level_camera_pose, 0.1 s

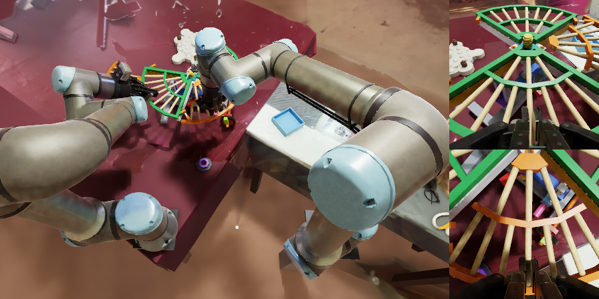R -40 778 580, 1 99 10, 85 -6 52, 8. L -266 782 650, 62 67 40, 52 3 -85, 8. Camera 975, -1 88 47, 100 1 0
R490694395501599510585494552008 L433695412562567540552503415008

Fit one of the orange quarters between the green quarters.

R489695396501599510585494552000 L433695412562567540552503415000
